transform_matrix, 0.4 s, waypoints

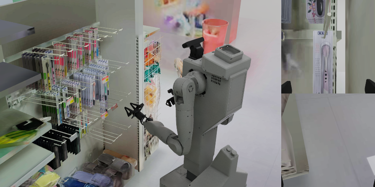R 604 -301 424, 78 -9 -62, 1 -99 15, 89. L 565 217 588, 86 24 45, 27 -96 -1, 73. Base. Camera -1318 1731 1953, 67 -58 -46, -66 -75 0
right matrix: 0.623 0.008 0.782 0.604 0.126 -0.988 -0.090 -0.301 0.772 0.154 -0.617 0.424; gripper: 0.089
left matrix: -0.431 0.273 0.860 0.565 -0.127 -0.962 0.242 0.217 0.893 -0.005 0.449 0.588; gripper: 0.073
base: 0.000 0.000 0.000

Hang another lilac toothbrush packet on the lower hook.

done
